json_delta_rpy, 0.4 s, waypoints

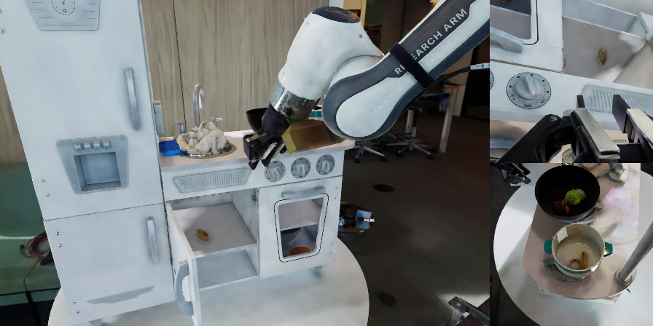R 546 210 452, 56 6 -83, -8 100 2, 34. Camera 1 543 669, 83 -45 -32, -48 -87 -3

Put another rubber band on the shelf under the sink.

{"arm": {"position": {"x": -18.7, "y": -101.2, "z": 101.1}, "rotation": {"roll": -4.8, "pitch": 16.8, "yaw": 6.6}}}
